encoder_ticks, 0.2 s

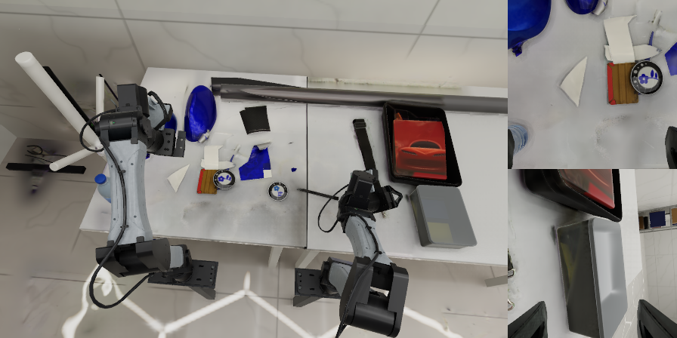R joints -10 64 24 3 50 -45, 248 -402 129, 37 -84 -39, -8 -45 89, 60. L joints 13 78 97 -83 5 12, 280 275 296, 45 1 -89, -1 -100 -1, 98. Camera -137 0 931, 50 3 -87, 8 -100 0
1937,2774,2317,2077,2617,1541,60,2193,2935,3156,1102,2111,2188,98

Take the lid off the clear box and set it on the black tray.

1923,2890,2299,2255,2738,1480,58,2193,2935,3156,1102,2111,2188,98
